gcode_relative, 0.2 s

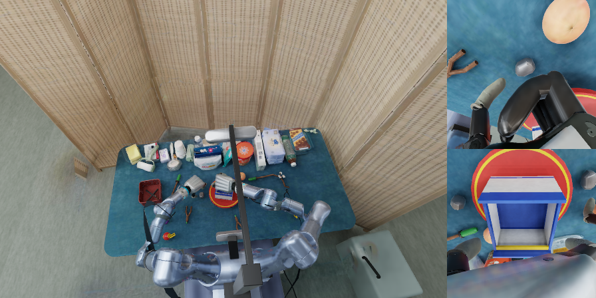R 403 2 173, 31 -8 -95, 24 97 0, 98, tips -13 69 140, -17 156 143, -32 80 99, -43 85 79, -59 88 69. L 420 150 59, -21 -25 -95, 76 -66 0, 46, tips 16 88 126, 33 133 145, 27 81 76, 46 85 70, 60 86 57. Camera -117 35 1324, 54 -3 -84, -8 -100 -2

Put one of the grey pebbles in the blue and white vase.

T1 G91 G1 X0.0 Y0.0 Z0.0 A0.0 B0.0 C0.0 S104.6
T2 G91 G1 X0.0 Y-6.6 Z-3.4 A-0.5 B0.5 C-0.4 S52.9
